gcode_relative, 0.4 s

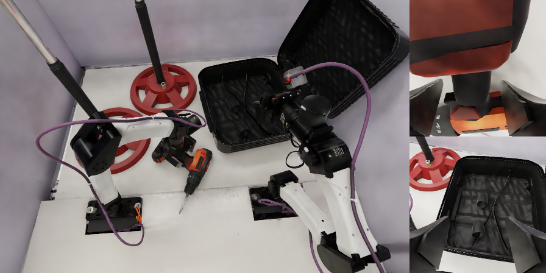R 211 -243 333, 94 28 -20, 28 -96 0, 79. L 182 45 31, 10 12 -99, 76 -65 0, 79. Camera -200 -33 870, 49 -2 -87, -7 -100 -2

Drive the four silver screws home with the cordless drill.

T1 G91 G1 X0.1 Y0.0 Z-0.5 A0.0 B0.0 C0.0 S80.2
T2 G91 G1 X0.5 Y0.2 Z-2.5 A0.1 B-0.1 C-0.1 S78.4
